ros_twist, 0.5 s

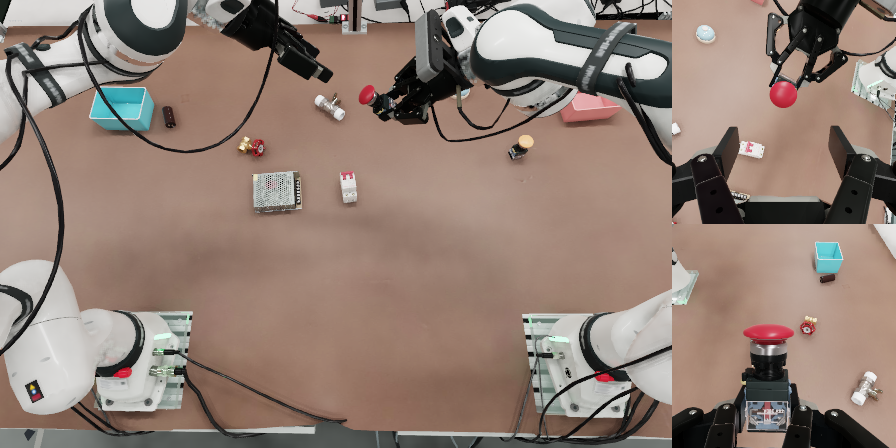R 433 -52 350, 1 71 -70, 100 -3 -1, 36. L 434 68 471, -1 -71 -71, -89 -32 32, 75. Camera -44 27 1030, 33 3 -95, 0 -100 -3

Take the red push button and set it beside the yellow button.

right_twist: {linear: {x: -0.001, y: 0.000, z: 0.000}, angular: {x: 0.00, y: 0.00, z: 0.00}}
right_gripper: {position: 0.000}
left_twist: {linear: {x: -0.001, y: 0.000, z: -0.001}, angular: {x: 0.00, y: 0.00, z: 0.00}}
left_gripper: {position: 0.075}
